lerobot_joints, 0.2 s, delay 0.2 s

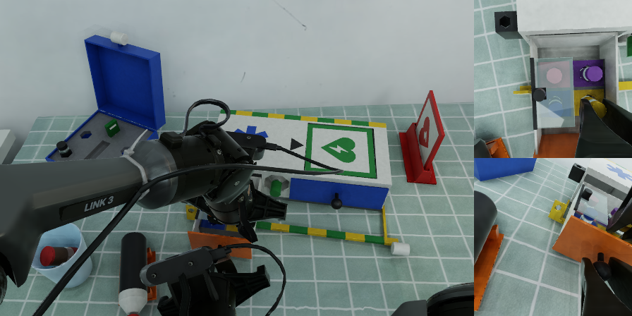R joints 78 129 -73 -80 60 110, 278 73 41, 89 -1 -46, 15 -94 30, 18. L joints -40 112 -73 13 41 -38, 341 42 55, 32 -8 -94, -24 -97 0, 15. Camera 10 22 557, 66 3 -75, 0 -100 -4
{"right_j1.pos": 77.7, "right_j2.pos": 128.8, "right_j3.pos": -72.5, "right_j4.pos": -79.8, "right_j5.pos": 59.8, "right_j6.pos": 110.5, "right_grip.pos": 18, "left_j1.pos": -40.2, "left_j2.pos": 112.2, "left_j3.pos": -73.4, "left_j4.pos": 13.1, "left_j5.pos": 40.7, "left_j6.pos": -38.3, "left_grip.pos": 15}

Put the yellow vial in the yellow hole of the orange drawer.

{"right_j1.pos": 77.7, "right_j2.pos": 128.8, "right_j3.pos": -72.5, "right_j4.pos": -79.8, "right_j5.pos": 59.8, "right_j6.pos": 110.5, "right_grip.pos": 0, "left_j1.pos": -40.2, "left_j2.pos": 112.6, "left_j3.pos": -73.6, "left_j4.pos": 12.9, "left_j5.pos": 40.8, "left_j6.pos": -38.2, "left_grip.pos": 0}
